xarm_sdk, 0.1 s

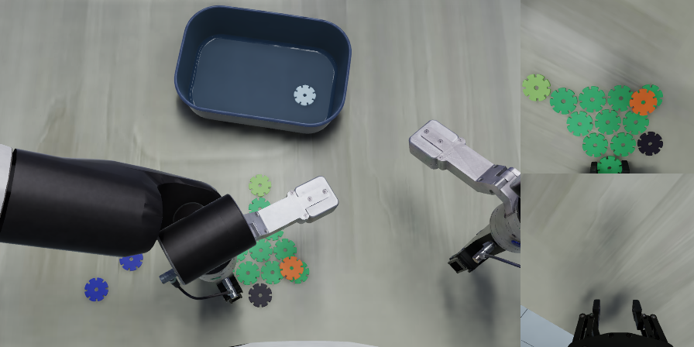R 274 -268 78, 0 0 -100, 64 -77 0, 42. L 253 60 15, 0 0 -100, -87 -49 0, 32. Camera 149 2 858, 28 0 -96, -1 -100 -1
right.set_servo_cartesian([273.9, -268.0, 77.6, -179.9, -0.1, 39.7])
right.set_gripper_position(520)
left.set_servo_cartesian([253.4, 60.3, 15.5, -179.9, -0.1, -60.5])
left.set_gripper_position(386)

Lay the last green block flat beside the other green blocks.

right.set_servo_cartesian([273.9, -268.1, 77.5, -179.9, -0.1, 39.7])
right.set_gripper_position(522)
left.set_servo_cartesian([253.4, 60.3, 15.4, -179.9, -0.1, -60.5])
left.set_gripper_position(543)
